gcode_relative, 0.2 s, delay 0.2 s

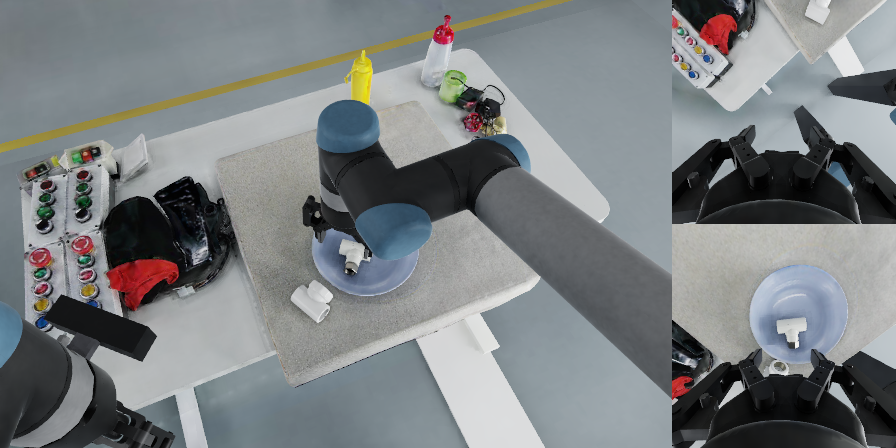R 542 -93 147, 0 0 -100, -68 -73 0, 77. L 336 252 302, -1 1 -100, -65 -76 0, 85. Camera 178 64 845, 49 -19 -85, -36 -93 0

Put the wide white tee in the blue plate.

T1 G91 G1 X-12.4 Y21.4 Z-3.6 A0.0 B0.0 C-4.4 S85.0
